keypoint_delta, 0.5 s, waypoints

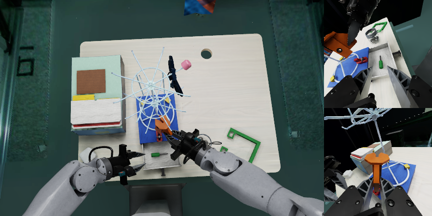R 18 1036 156, -74 40 54, 67 31 68, 10. L -73 1077 65, 73 63 26, 2 36 -93, 34. Camera 1163, 0 97 23, 100 0 0

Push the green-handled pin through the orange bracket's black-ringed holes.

R497506504518503523506491509 L506504514495507478491520491
